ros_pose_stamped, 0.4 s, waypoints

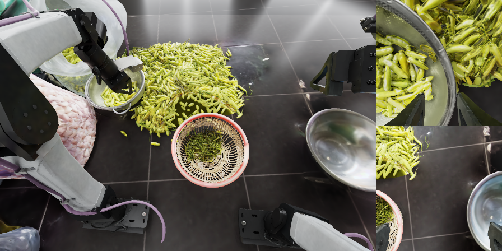R 272 -276 317, 48 1 -88, 0 -100 -1, 90. L 392 263 128, 11 -15 -98, -70 -71 3, 29. Camera 48 -2 562, 43 6 -90, 7 -100 -4
right_pose: {position: {x: 0.2719, y: -0.2764, z: 0.3167}, orientation: {x: -0.969, y: 0.002, z: -0.245, w: 0.007}}
right_gripper: {position: 0.0896}
left_pose: {position: {x: 0.3917, y: 0.2626, z: 0.1276}, orientation: {x: 0.922, y: -0.375, z: 0.077, w: 0.050}}
left_gripper: {position: 0.0289}

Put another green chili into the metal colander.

right_pose: {position: {x: 0.2719, y: -0.2764, z: 0.3168}, orientation: {x: -0.969, y: 0.002, z: -0.245, w: 0.007}}
left_pose: {position: {x: 0.2902, y: 0.2134, z: 0.1332}, orientation: {x: 0.820, y: -0.553, z: 0.120, w: 0.092}}
left_gripper: {position: 0.0301}
